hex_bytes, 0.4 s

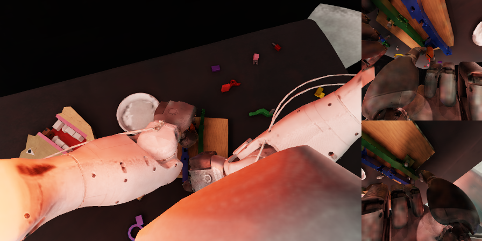R 54 749 131, -5 96 26, 99 8 -11, 9, tips -46 -85 192, -46 -103 194, -28 -77 96, -8 -81 89, 9 -88 81. L 32 715 263, 24 96 12, -16 -8 98, 13, tips -50 82 192, -48 104 192, -29 79 95, -10 81 92, 9 87 82. Camera 801, 0 93 37, 100 0 0

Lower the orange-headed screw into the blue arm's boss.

80080A8057F5800802FFF8008008008008008008008008008008008008008008007F98008158817D79C9FFF800800800800800800800800800800800800800800800
